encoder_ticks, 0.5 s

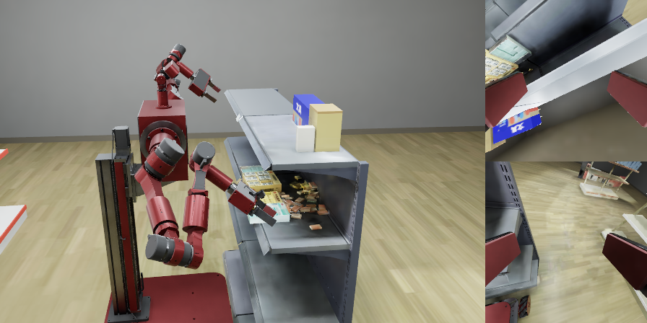R joints 140 -16 -80 -144 72 119 43, 342 -579 188, 77 -30 -56, -22 -95 21, 92. L joints -142 7 80 -144 76 -92 -27, 259 497 371, 77 1 -64, 30 88 37, 92. Camera 82 -1767 818, 13 93 -34, 99 -14 0
3635,1866,1138,414,2862,3401,2541,92,427,2132,2955,407,2911,1006,1743,92

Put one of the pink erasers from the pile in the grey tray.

3632,1751,1081,402,2743,3501,2446,92,425,2127,2954,412,2913,1000,1747,92
